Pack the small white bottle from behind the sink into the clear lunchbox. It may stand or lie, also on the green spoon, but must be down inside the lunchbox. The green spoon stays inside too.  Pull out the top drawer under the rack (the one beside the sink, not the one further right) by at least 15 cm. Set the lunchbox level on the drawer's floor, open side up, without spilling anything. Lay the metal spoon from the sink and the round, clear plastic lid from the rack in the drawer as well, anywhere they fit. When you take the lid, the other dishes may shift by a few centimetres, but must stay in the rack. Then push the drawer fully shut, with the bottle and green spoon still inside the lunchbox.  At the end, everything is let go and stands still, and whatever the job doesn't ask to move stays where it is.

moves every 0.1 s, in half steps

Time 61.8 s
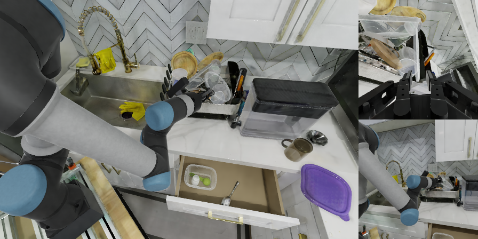C551 R529617376563534570558420487027

R474492522501492490500
R489500511
R496502504
hold
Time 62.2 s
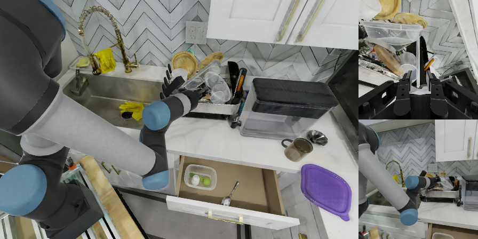C551 R527616379562532571556418488027

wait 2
R517510517
R548526554
R559532571
R539522547
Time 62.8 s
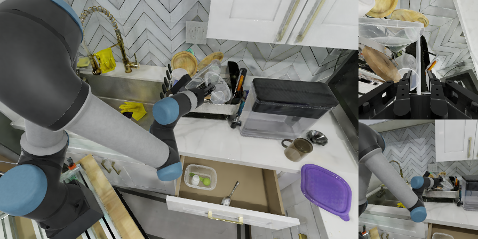C551 R534620387562533571556418489027

R511508515
hold
hold
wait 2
R502500498500500500473
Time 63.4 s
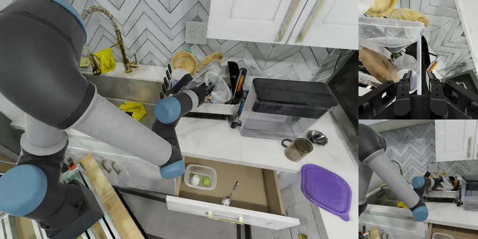C551 R535620388562533571556418489026

R502500498500500500473
R502500498500500500475
R502500498500500500491
R502500500500500500493
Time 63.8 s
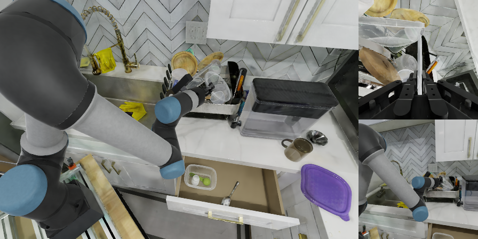C551 R535620388562533571556418489007

R502500500500500500493
R500500498500500500493
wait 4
R503484490
R505470482
R511444461498496500493
R512428447496494500493
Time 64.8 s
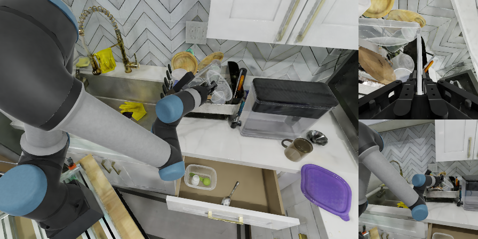C551 R536615384561534572557418490007

R512422425488484503493
R508430416481476507493
R507438410475468508493
R504440414475468506493
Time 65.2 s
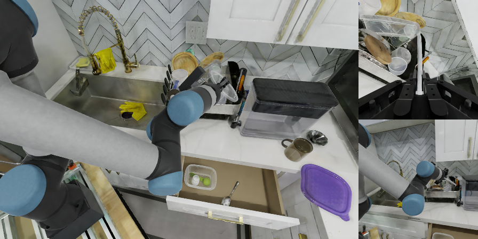C551 R538603369547545576561421509007

R504442414475468506493
R504442414475468506493
R506442416475468506493
R506444418477468506493
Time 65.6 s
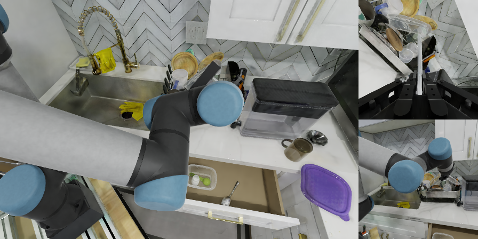C551 R539594353529559575561428533007

R505452430482474505493
R504460442484478505493
R502476470490488501493
R501488488496494500493
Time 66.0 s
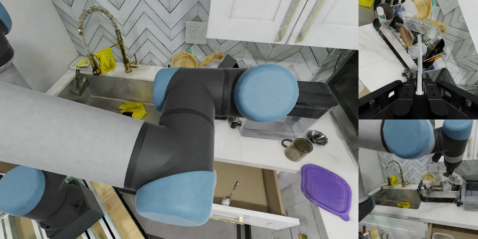C551 R539588344518567573558434547007

hold
hold
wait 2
R520526477492500497493
R568600419477496492493
